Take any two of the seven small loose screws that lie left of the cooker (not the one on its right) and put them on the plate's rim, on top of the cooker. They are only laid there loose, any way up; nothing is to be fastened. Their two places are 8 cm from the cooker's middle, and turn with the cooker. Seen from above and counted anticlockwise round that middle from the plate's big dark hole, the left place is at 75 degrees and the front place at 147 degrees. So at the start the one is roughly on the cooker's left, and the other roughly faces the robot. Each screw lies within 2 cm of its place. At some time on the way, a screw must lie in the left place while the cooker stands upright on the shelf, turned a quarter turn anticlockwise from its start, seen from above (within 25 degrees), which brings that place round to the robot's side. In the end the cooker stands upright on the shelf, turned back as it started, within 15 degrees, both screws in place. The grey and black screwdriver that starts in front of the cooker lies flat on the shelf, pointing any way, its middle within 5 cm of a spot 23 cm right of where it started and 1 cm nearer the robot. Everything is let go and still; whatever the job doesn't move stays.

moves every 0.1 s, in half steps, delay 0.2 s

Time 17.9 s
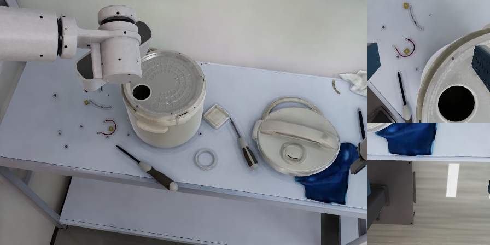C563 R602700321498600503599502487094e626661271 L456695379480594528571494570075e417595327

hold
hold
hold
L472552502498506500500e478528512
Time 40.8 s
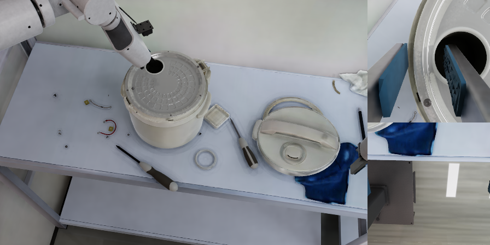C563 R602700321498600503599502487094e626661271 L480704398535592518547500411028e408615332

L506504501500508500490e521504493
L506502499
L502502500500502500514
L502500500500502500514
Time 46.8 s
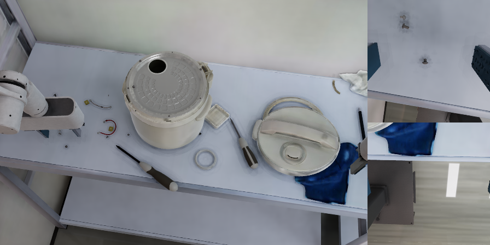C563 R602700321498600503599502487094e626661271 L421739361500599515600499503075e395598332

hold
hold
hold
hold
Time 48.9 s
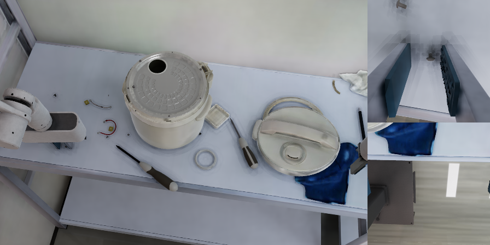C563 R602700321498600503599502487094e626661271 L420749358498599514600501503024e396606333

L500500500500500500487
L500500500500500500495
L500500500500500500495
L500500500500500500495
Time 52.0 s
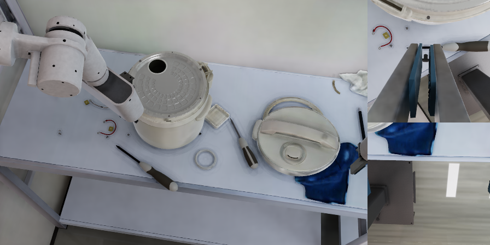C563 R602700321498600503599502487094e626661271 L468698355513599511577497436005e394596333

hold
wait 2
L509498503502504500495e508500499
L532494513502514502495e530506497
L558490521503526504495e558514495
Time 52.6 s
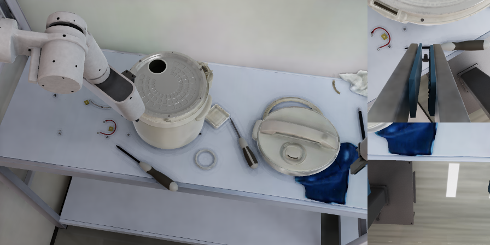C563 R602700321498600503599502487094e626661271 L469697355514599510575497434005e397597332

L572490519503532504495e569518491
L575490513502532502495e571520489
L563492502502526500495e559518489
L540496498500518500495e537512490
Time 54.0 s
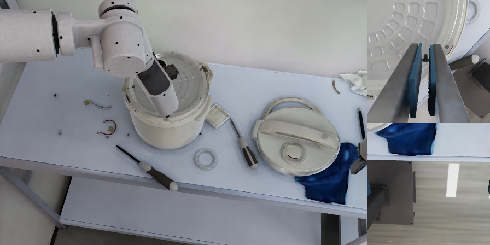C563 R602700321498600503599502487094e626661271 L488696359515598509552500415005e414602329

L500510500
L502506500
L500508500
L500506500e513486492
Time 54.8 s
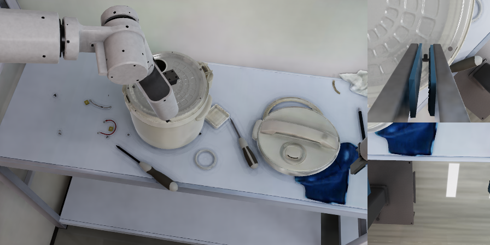C563 R602700321498600503599502487094e626661271 L488700359515598509552500415005e417597328

L500500500500500500508
hold
hold
hold
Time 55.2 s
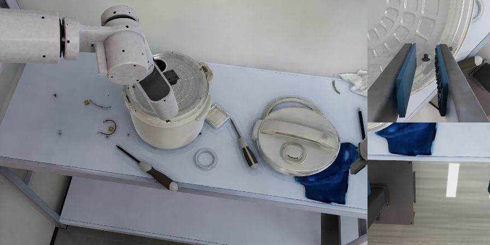C563 R602700321498600503599502487094e626661271 L488700359515598509552500415013e417597328

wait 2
L500496500500500500505
L500490500
L500482500500500500513
L500474500500502500511
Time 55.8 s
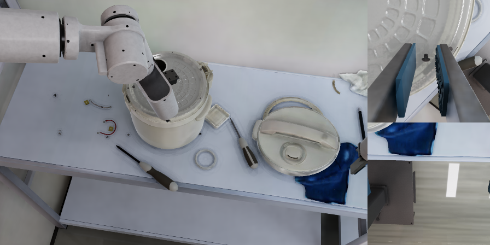C563 R602700321498600503599502487094e626661271 L488700359515598509552500415016e417596327

L500472500500500500513e505472491
L500472500500500500509e508472489
L500478500
L500490500
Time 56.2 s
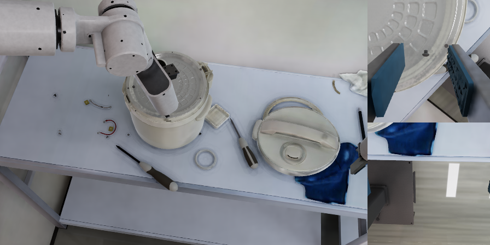C563 R602700321498600503599502487094e626661271 L488695359515598509552499415036e417593326

hold
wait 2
L499504496503506504500e504500499
L495512481508528511500e510498496
L490522461515556518500e511494494
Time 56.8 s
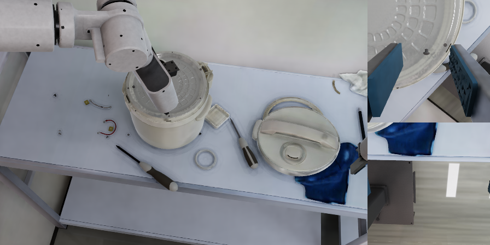C563 R602700321498600503599502487094e626661271 L488693359514599509550501414037e418590326

L488528447522580523500e515492492
L490528439525598529500e521490489
L493524432527608530500e526490486
L497522428527614528500e522488486
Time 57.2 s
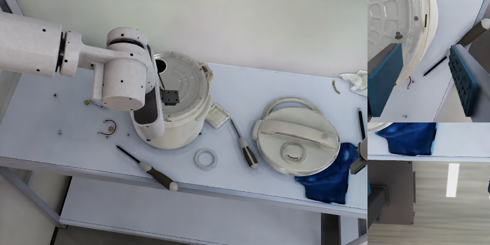C563 R602700321498600503599502487094e626661271 L485698350506598517503517401037e420589324

L501516427524614527500e522490486
L505512426522606525500e522492486
L504510433519592519500e520494487
L502506445514570514500e513494490
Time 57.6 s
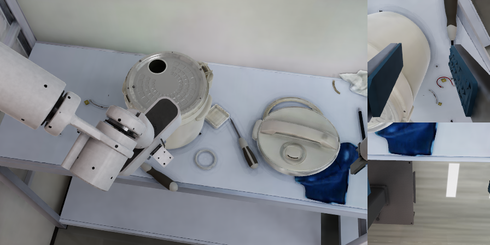C563 R602700321498600503599502487094e626661271 L485702334506595531424524440037e425587321

L501502467509540509500e509498495
L502500490502514502500e504498497
hold
hold
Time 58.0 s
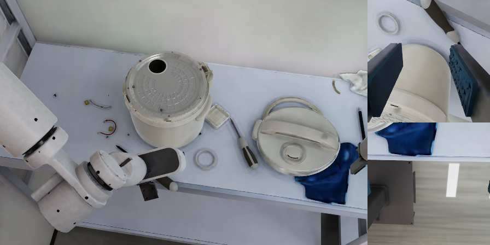C563 R602700321498600503599502487094e626661271 L485704324512593535404520481037e428587319

hold
hold
L505506493495498497500e495506505
L519520481480490489500e475526524
L536536470460482476500e446556545
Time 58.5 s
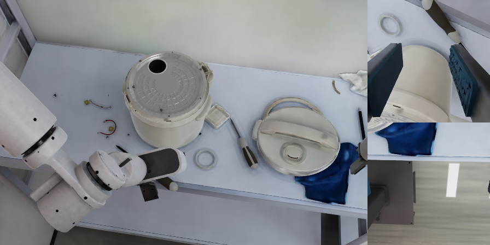C563 R602700321498600503599502487094e626661271 L486704324513593535404521482037e427588320

L546546469446474466500e418582557
L547550476439464459500e399610556
L540552496438456455500e385630544
L521560521443450456500e376642525
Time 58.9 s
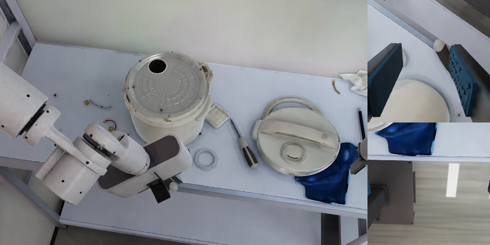C563 R602700321498600503599502487094e626661271 L496712317534594503417531454037e411604329

L496568541447446460500e375642503
L468578554456446466500e380628484
L450580554468452475500e398606471
L448568543479462483500e422578470
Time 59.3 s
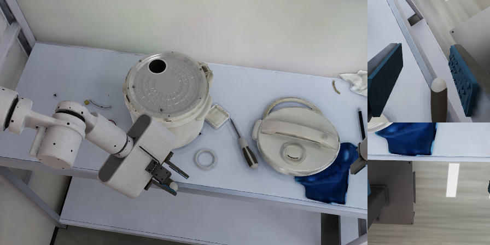C563 R602700321498600503599502487094e626661271 L497724324560579488447528420037e389628333

L464544526489476492500e454546479
L483518511495492497500e482518491
L496502501
hold
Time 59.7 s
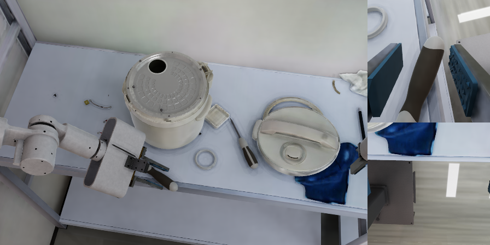C563 R602700321498600503599502487094e626661271 L488737331570571493470520407037e374643328

hold
hold
L503506504500498500509
L505512509500496500509
L505514509e522486509
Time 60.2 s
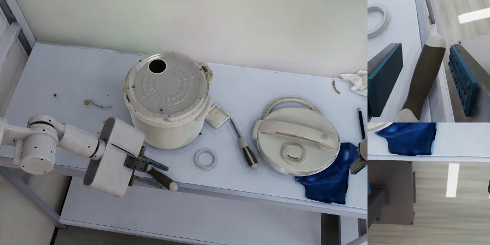C563 R602700321498600503599502487094e626661271 L488737332570571493471520406040e374644328

L505514509500496500500e526480510
L503516506
L500520500
L500522500e521494503
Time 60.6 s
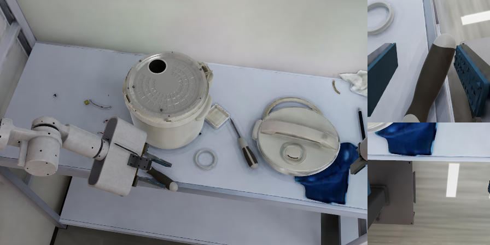C563 R602700321498600503599502487094e626661271 L490740334571570496474520405046e378643329

L500520500e523492505
L500514500
L500510500
L500508500
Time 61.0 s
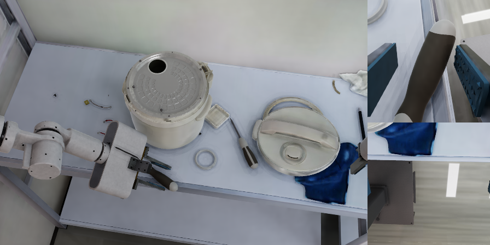C563 R602700321498600503599502487094e626661271 L490744334571570496474520406046e381643329

L500504500
hold
L500502498500500500493
L500502498500500500493
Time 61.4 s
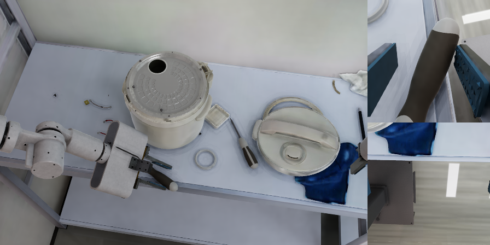C563 R602700321498600503599502487094e626661271 L490745334571570496474520406046e382643329

L500500500500500500487
L500500500500500500487
L500500500500500500487
L500500500500500500487
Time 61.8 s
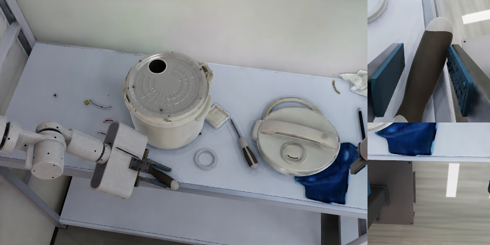C563 R602700321498600503599502487094e626661271 L490745334571570496474520406032e382643329

L500500500500500500487
L500500500500500500487
L500500500500500500493
L500500500500500500493
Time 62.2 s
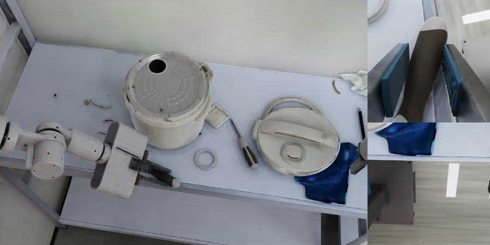C563 R602700321498600503599502487094e626661271 L490745334571570496474520406026e382643329

L500494500500500500493
L500488500
L500480500
L500474502e495480507
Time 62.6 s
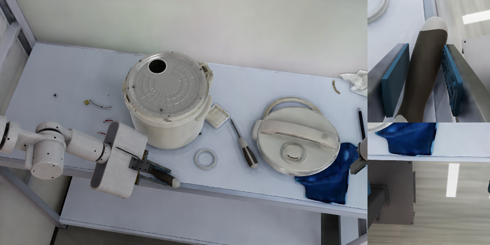C563 R602700321498600503599502487094e626661271 L489745334571570496475520405026e381643329

L500484502e501482506
L500484502
L500476500
L500480500
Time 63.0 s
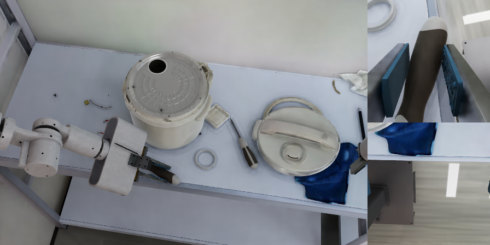C563 R602700321498600503599502487094e626661271 L489740334571571496474520405026e380640330

L500492502
hold
hold
hold
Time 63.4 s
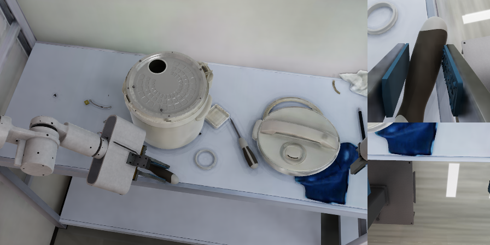C563 R602700321498600503599502487094e626661271 L489738334571571496474520405026e379639330

hold
L502502498502502502490e504498501
L509504495509508505490e514496502
L517504493517516507490e527494504
L523502492523520506490e535492505
L527500494525520506490e535492505
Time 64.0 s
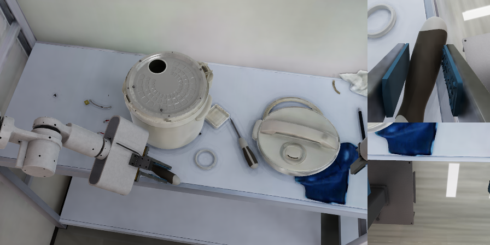C563 R602700321498600503599502487094e626661271 L491738334569572496470524408026e381638331

L523500494521518505490e531494503
L515498496512510502490e520496501
L506498499506504501490e508498501
hold
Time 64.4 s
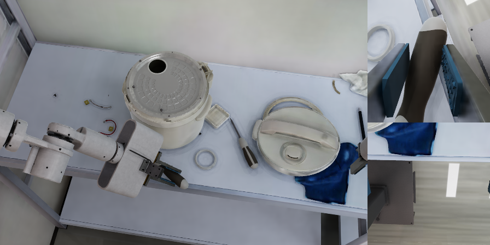C563 R602700321498600503599502487094e626661271 L496738332566575499458536417026e388637331

hold
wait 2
L514502502500496500490e510508498
L554504508498488498490e535528490
L597506509495478495490e566550480
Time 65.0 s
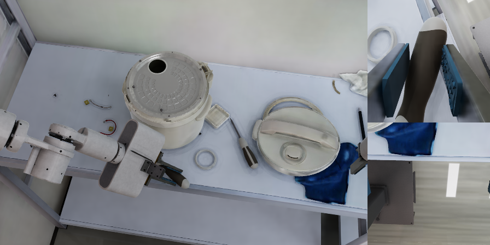C563 R602700321498600503599502487094e626661271 L497738332565576500457537418026e390638331

L630502504491468491490e590566466
L641498496486462490490e599574450
L636496487480458489490e600572438
L614496480478458491490e589562434
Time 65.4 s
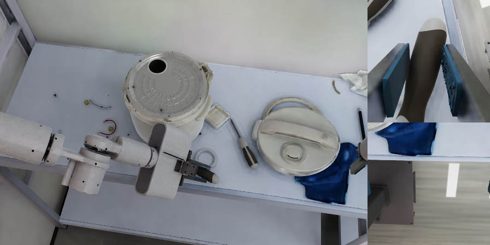C563 R602700321498600503599502487094e626661271 L523738335568572512480533408025e406649324

L582498483481464493490e570546443
L546500483487480496490e541526463
L517502491496494499490e514510486
L503502495
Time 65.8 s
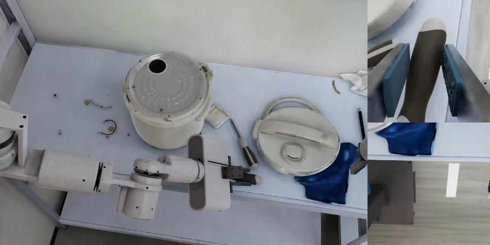C563 R602700321498600503599502487094e626661271 L541737331568571519506521402025e421659313

hold
hold
hold
L500508500
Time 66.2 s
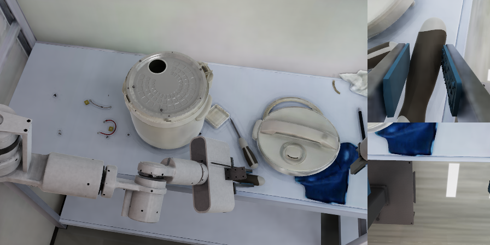C563 R602700321498600503599502487094e626661271 L542738331568571520507521402025e422660312

L500516500
L500518500
L500518500e511482506
L500520498e515480506
L498522500
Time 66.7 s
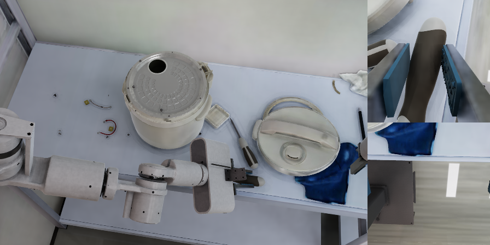C563 R602700321498600503599502487094e626661271 L542741331568571519507520402025e423661311

L500512500
L500508500
L500508500
L500506498e509490503
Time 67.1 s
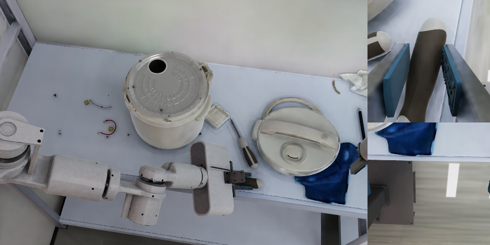C563 R602700321498600503599502487094e626661271 L542744332568570520507520402025e425659311

L500506498e509486505
L500502500502500500514
L500500500500500500506
hold
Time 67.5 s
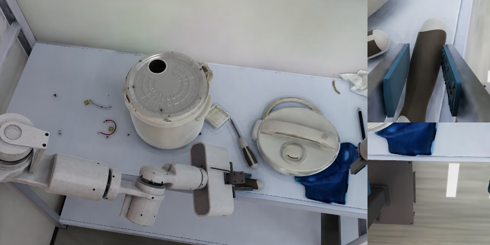C563 R602700321498600503599502487094e626661271 L542745331568570520507521402030e426658311

hold
hold
hold
hold
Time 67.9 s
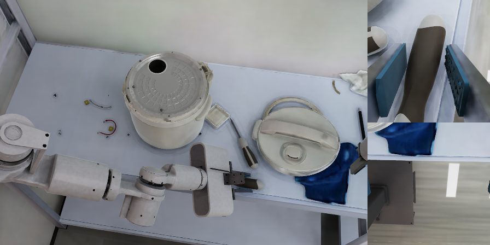C563 R602700321498600503599502487094e626661271 L542745331568570520507520402031e426658311

L500500500500500500506
L500498500500500500506
L500488500
L500478500
L500474502500500500506
L500472502500500500506
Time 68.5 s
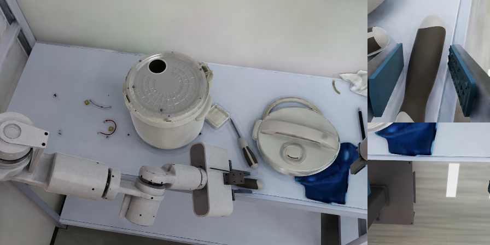C563 R602700321498600503599502487094e626661271 L542744331568571519507520402036e425657312

L498472502
L500472502
L500480502e504472514
L500492500e505480507
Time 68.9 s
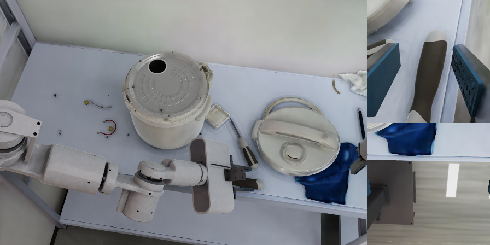C563 R602700321498600503599502487094e626661271 L542738331568571519507520402041e425654315

L500496502
hold
hold
hold
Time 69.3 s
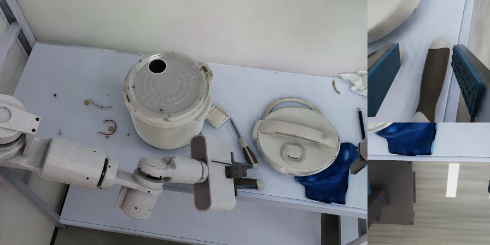C563 R602700321498600503599502487094e626661271 L542736332568570520508520402041e425651316

hold
L493502497e494502501
L476506492501500504500e483502509
L457510484e468500515
L438510479499500506500e453498524
L427504475501502506500e443498525
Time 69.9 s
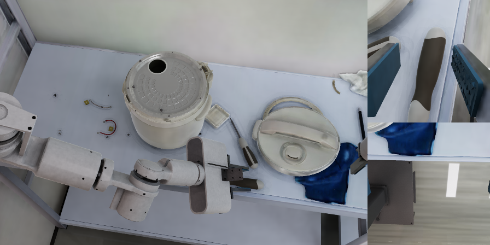C563 R602700321498600503599502487094e626661271 L538737330567572519507520402041e422651318

L423494474e435496526
L424484469e433496525
L428476469e432496521
L435470470499500496500e436496516
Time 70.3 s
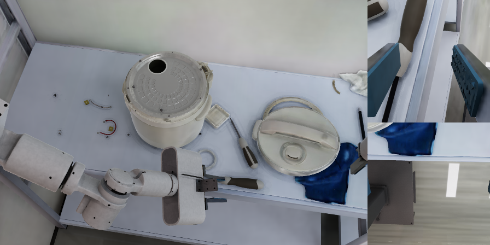C563 R602700321498600503599502487094e626661271 L522737323565574519505520402041e410650323

L445468474501498494500e443494513
L461472482501498494500e459496508
L478482489e474498504
L491494497e490500502
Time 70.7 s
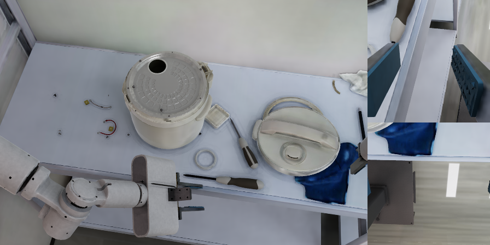C563 R602700321498600503599502487094e626661271 L510731317567572519507520402041e398649326

hold
hold
hold
hold
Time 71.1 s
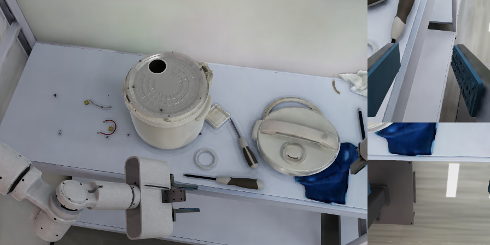C563 R602700321498600503599502487094e626661271 L508730316568571519507520402041e395649326

hold
hold
hold
hold
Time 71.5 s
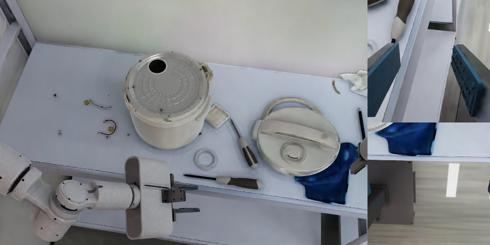C563 R602700321498600503599502487094e626661271 L508730316568571519507520402041e395649326

hold
hold
hold
hold
